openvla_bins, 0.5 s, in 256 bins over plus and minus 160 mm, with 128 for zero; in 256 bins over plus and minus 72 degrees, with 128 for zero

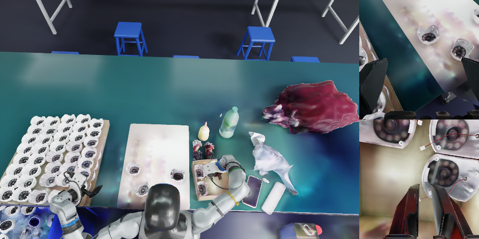R 185 293 1151, -25 58 78, -22 -82 54, 13. L -382 276 954, 42 -24 87, 85 43 -30, 82. Camera 1180, 2 -57 -82

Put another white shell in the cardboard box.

129 116 111 128 128 128 38 128 128 128 128 128 128 255
